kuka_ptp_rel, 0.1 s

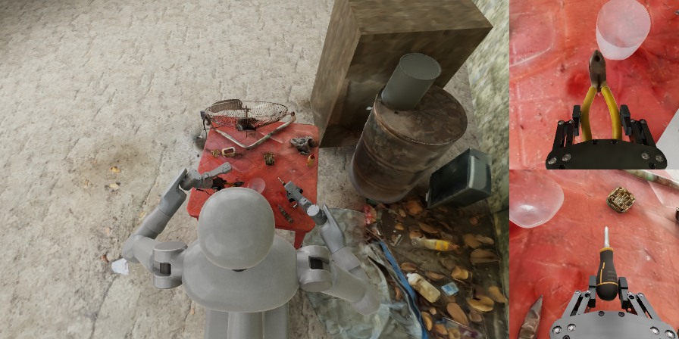R joints -13 47 -12 -115 13 28 15, 440 -214 94, 74 38 -56, 61 -73 32, 26. L joints -29 43 35 -106 -13 60 -49, 440 117 128, 30 -51 -81, -86 -51 -1, 48. Camera -140 -50 1324, 49 2 -87, 3 -100 0

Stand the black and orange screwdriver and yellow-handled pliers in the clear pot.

R: PTP_REL {A1 1.04, A2 0.92, A3 -0.48, A4 0.23, A5 -0.22, A6 -0.27, A7 1.00}
R: GRIP(0.0)
L: PTP_REL {A1 -3.91, A2 -0.07, A3 3.18, A4 0.33, A5 -2.57, A6 1.34, A7 1.44}
L: GRIP(4.0)
